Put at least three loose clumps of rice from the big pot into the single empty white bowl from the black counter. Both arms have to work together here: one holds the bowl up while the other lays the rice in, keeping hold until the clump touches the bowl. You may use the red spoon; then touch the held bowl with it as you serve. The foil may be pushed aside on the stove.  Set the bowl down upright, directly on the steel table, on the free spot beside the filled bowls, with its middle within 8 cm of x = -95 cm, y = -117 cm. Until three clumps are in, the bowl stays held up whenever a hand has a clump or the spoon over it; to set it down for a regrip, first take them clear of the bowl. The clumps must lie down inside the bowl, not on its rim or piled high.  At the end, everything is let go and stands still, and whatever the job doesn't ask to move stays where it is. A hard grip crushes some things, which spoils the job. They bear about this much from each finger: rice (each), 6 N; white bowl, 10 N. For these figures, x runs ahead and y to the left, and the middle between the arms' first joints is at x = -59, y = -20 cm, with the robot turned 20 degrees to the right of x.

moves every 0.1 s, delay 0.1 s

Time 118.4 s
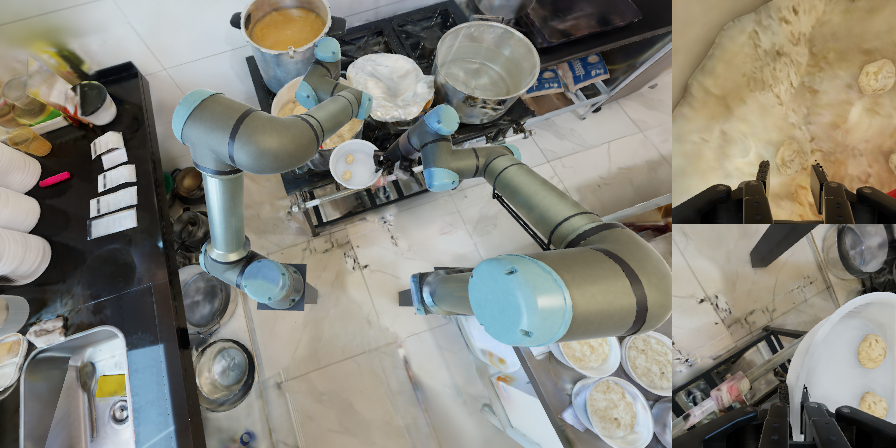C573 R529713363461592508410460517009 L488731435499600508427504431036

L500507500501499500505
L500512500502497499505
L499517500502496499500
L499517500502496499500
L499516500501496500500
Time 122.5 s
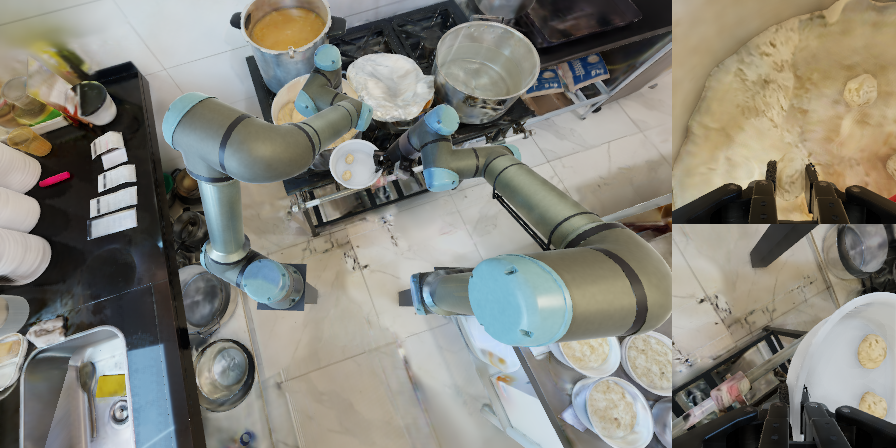C573 R529713363461592508410460517009 L492727429503599513416510447024

L514464470502532500500
L514464467502534500500
L513463465503535500500
L512465464503535500500
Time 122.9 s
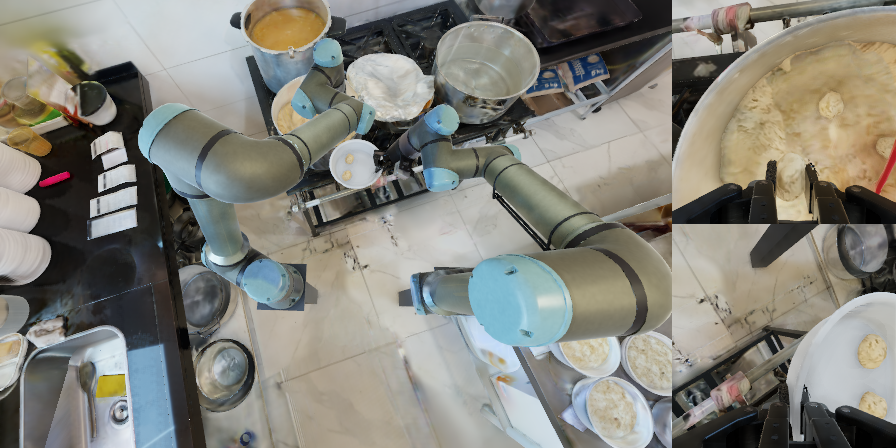C573 R529713363461592508410460517009 L497714418509599513402511485024

L511466464504534500500
L509469464504534500500
L507471465504532500500
L506475467504530500500
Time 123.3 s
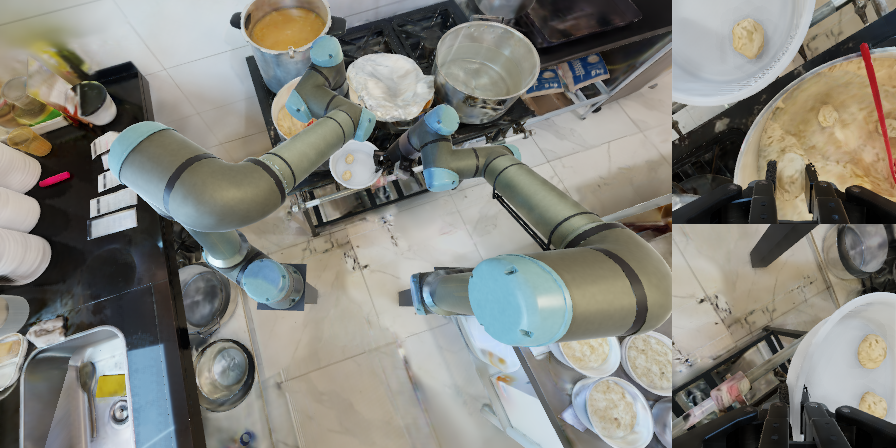C573 R529713363461592508410460517009 L501702405514598513404510528024

L505478471504527499500
L504482474504523499500
L502485479503519500500
L502490483502514500500
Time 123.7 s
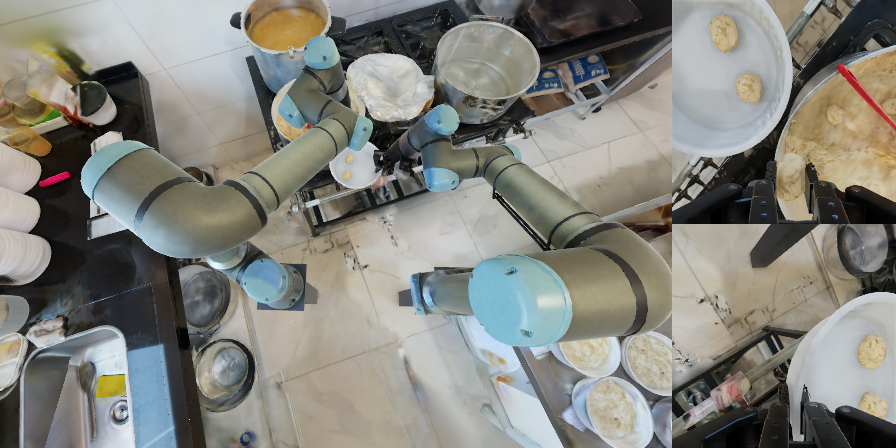C573 R529713363461592508410460517009 L503694395519597513418509557024

L501494490501509500500
L501498495501504500500
hold
hold
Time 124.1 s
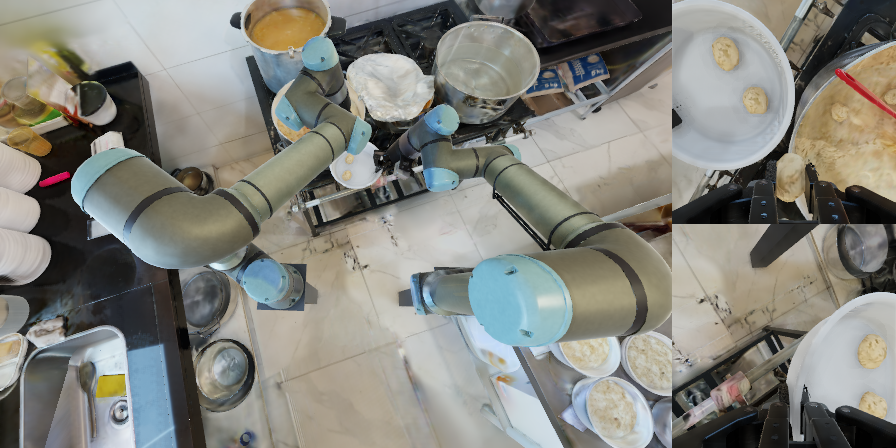C573 R529713363461592508410460517009 L504692392521597512425508566024

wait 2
L501501498500501500500
L503503493500507500500
L506506485501514501500
L509508478502522501500
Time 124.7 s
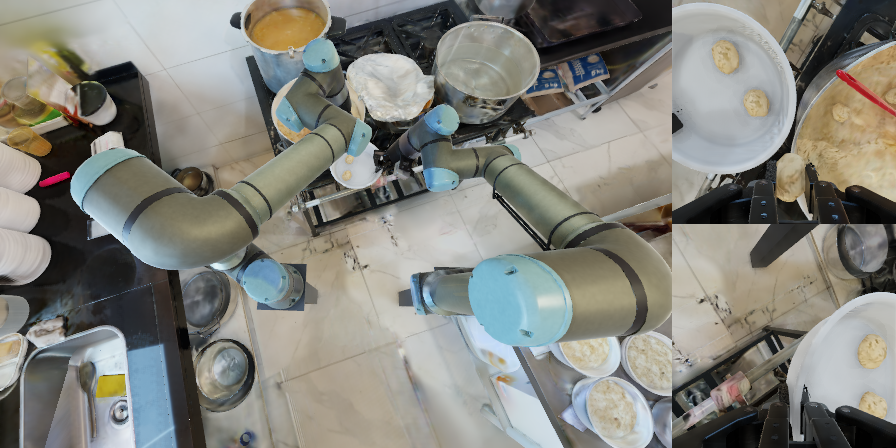C573 R529713363461592508410460517009 L504693390521597512428507569024

L512510473502527501500
L513512469502532501500
L513513466503534501500
L511513465504534500500
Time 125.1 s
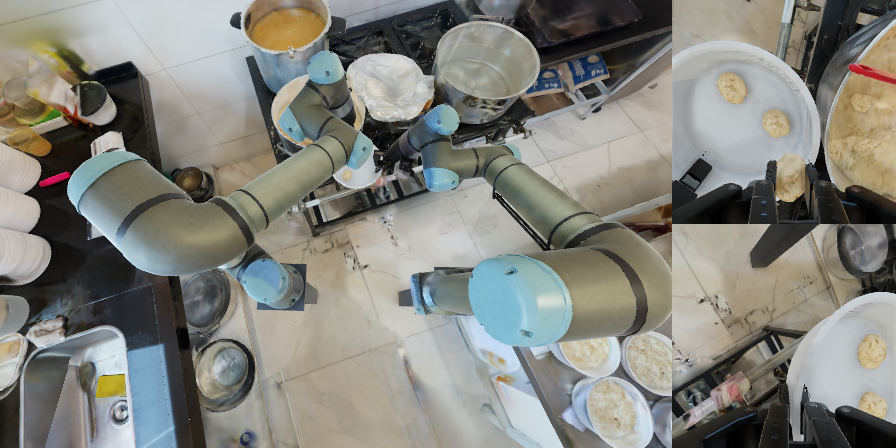C573 R529713363461592508410460517009 L508697380522597507456504590024

L510512467503533500500
L508511469503531500500
L507510474502527500500
L504508479502521499500
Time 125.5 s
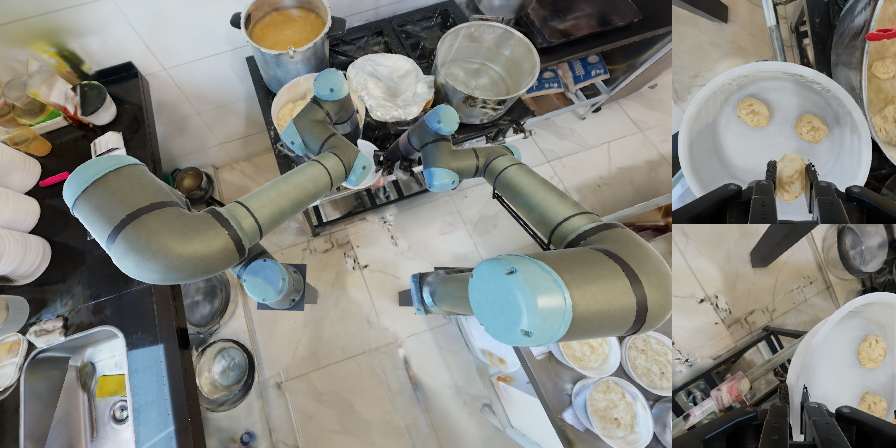C573 R529713363461592508410460517009 L511700370524597502490500600024

L503505487501513499500
L501502493501505500500
L501501498
hold
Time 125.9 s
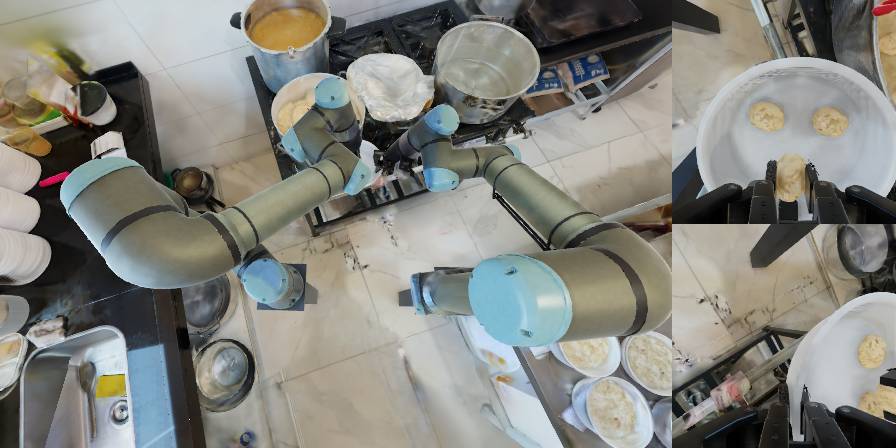C573 R529713363461592508410460517009 L513703364524597499510498600024

hold
hold
L500505500
L500510500
L500513500
